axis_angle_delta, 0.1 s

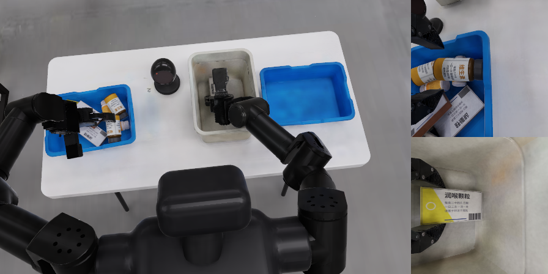R 589 -103 26, 58 0 -82, -1 -100 0, 58. L 500 309 112, 28 -34 -90, 5 94 -34, 69. Camera -43 -14 1296, 35 -2 -94, -10 -100 -2

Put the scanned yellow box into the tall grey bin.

right position: -0.3 0.2 -0.6; rotation: 0.05 0.78 0.63 0.6; gripper: 6.9
left position: 0.3 0.3 0.0; rotation: 0.98 -0.05 -0.19 1.2; gripper: 6.8
